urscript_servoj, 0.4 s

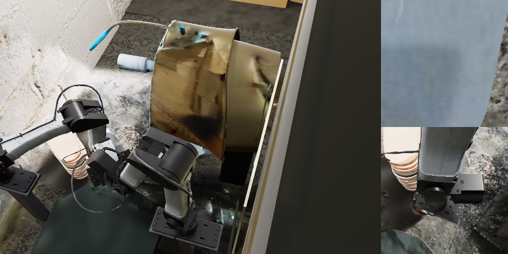R joints 78 90 23 22 24 22, 135 -2 394, 53 54 -65, 72 -70 0, 98. L joints -44 174 73 9 -3 -70, 218 115 31, 2 5 -100, 44 -90 -4, 98. Camera -325 -416 1410, 55 16 -82, 28 -96 0
servoj([1.3642, 1.5752, 0.3936, 0.3898, 0.4154, 0.3850]) # right
rq_move(0) # right
servoj([-0.7629, 3.0322, 1.2821, 0.1588, -0.0518, -1.2138]) # left
rq_move(0) # left

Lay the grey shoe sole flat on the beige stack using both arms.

servoj([-0.7817, 3.0403, 1.3793, 0.1068, -0.0460, -1.3816]) # left
